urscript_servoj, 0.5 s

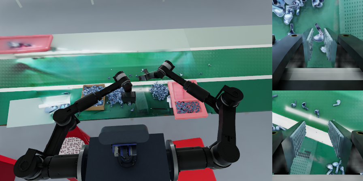R joints 0 68 -65 73 54 27, 682 -120 126, 59 23 -77, 37 -93 0, 37. L joints -2 104 -45 99 -85 120, 478 -5 60, 23 0 -97, 1 -100 0, 17. Camera -136 -35 1152, 56 -2 -83, -6 -100 -1
servoj([-0.0035, 1.1879, -1.1375, 1.2731, 0.9371, 0.4764]) # right
rq_move(143) # right
servoj([-0.0390, 1.8158, -0.7844, 1.7345, -1.4753, 2.0930]) # left
rq_move(205) # left

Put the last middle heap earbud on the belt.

servoj([-0.0092, 1.1865, -1.1396, 1.2711, 0.9279, 0.4759]) # right
rq_move(136) # right
servoj([-0.0826, 1.6561, -0.8287, 1.8225, -1.2873, 2.2943]) # left
rq_move(217) # left
